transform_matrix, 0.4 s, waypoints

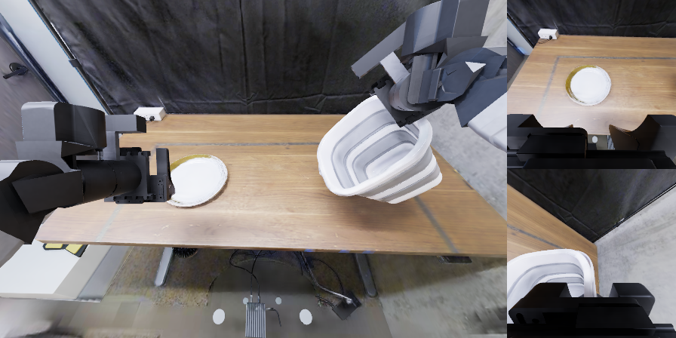R 466 -305 333, 78 -45 -43, 0 -69 72, 19. L 336 255 214, 72 0 -69, 2 -100 1, 74. Camera 100 25 544, 68 3 -73, 2 -100 -2
right matrix: 0.621 -0.004 0.784 0.466 0.564 -0.692 -0.451 -0.305 0.544 0.722 -0.427 0.333; gripper: 0.019
left matrix: 0.692 0.016 0.721 0.336 0.020 -1.000 0.003 0.255 0.721 0.012 -0.693 0.214; gripper: 0.074

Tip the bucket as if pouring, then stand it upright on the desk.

right matrix: 0.633 -0.125 0.764 0.479 0.241 -0.906 -0.349 -0.302 0.735 0.405 -0.543 0.308; gripper: 0.000
left matrix: 0.693 0.016 0.720 0.336 0.020 -1.000 0.003 0.255 0.720 0.012 -0.693 0.214
